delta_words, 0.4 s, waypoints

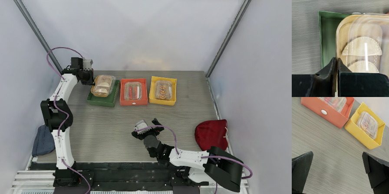R 35 801 354, -26 20 95, 82 -47 32, 93. L -331 823 657, 20 79 58, 98 -18 -9, 3. Camera 940, 2 83 56, 100 -3 0

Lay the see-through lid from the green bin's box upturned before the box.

R left 10 up 2 near 2 tipaway 2 ccw 3 tipright 1 L right 2 up 27 tipaway 1 tipright 1 close 3
